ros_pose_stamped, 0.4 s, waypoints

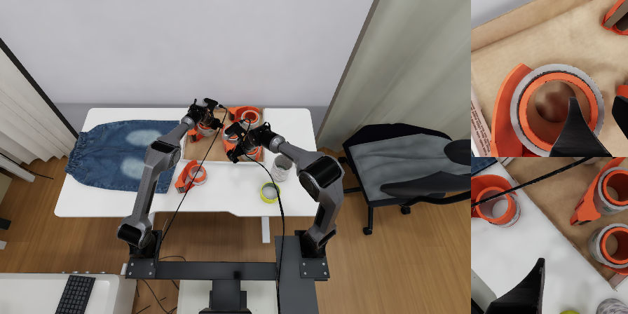R 345 -43 188, 27 29 -92, 72 -70 -1, 96. L 560 83 70, 39 -17 -91, -41 -91 0, 37. Camera -163 -19 1061, 48 -1 -88, 0 -100 1
right_pose: {position: {x: 0.3453, y: -0.0428, z: 0.1878}, orientation: {x: -0.902, y: -0.381, z: -0.184, w: 0.083}}
right_gripper: {position: 0.0961}
left_pose: {position: {x: 0.5603, y: 0.0828, z: 0.0701}, orientation: {x: 0.954, y: -0.207, z: 0.212, w: 0.045}}
left_gripper: {position: 0.0370}

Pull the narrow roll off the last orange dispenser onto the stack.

right_pose: {position: {x: 0.3284, y: 0.0862, z: 0.1395}, orientation: {x: -0.839, y: -0.499, z: -0.186, w: 0.112}}
right_gripper: {position: 0.0951}
left_pose: {position: {x: 0.5383, y: 0.1377, z: 0.1189}, orientation: {x: 0.953, y: -0.210, z: 0.220, w: -0.002}}
left_gripper: {position: 0.0116}
